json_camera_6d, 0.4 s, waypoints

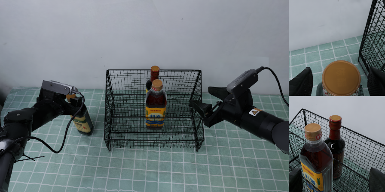R 164 3 571, -56 -35 75, 79 -51 35, 65. L -248 8 703, 26 -29 92, 95 25 -19, 53. Camera 794, 0 -61 -79
{"right": {"position": [0.164, 0.003, 0.571], "rotation": [-0.259, -0.785, -0.563, 0.787, -0.509, 0.347], "gripper": 0.065}, "left": {"position": [-0.248, 0.008, 0.703], "rotation": [0.174, -0.923, -0.342, 0.951, 0.248, -0.186], "gripper": 0.053}}

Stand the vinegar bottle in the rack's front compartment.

{"right": {"position": [0.204, 0.043, 0.566], "rotation": [-0.245, -0.818, -0.521, 0.796, -0.477, 0.374], "gripper": 0.066}, "left": {"position": [-0.248, 0.008, 0.703], "rotation": [0.170, -0.920, -0.354, 0.952, 0.246, -0.181], "gripper": 0.051}}
